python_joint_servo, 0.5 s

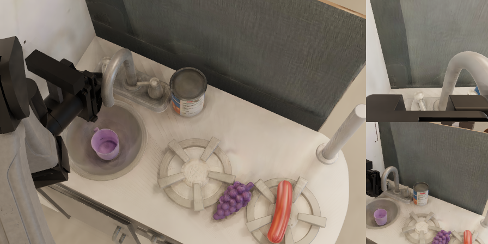R joints 43 143 40 84 46 11, 374 193 53, 97 -7 -24, -6 -100 6, 17. Camera 76 -126 883, 33 17 -93, 46 -89 0
arm.servo_j([0.756, 2.496, 0.692, 1.459, 0.802, 0.188])
arm.gripper.move(0.017)

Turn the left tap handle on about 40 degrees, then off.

arm.servo_j([0.757, 2.483, 0.690, 1.441, 0.808, 0.193])
arm.gripper.move(0.018)
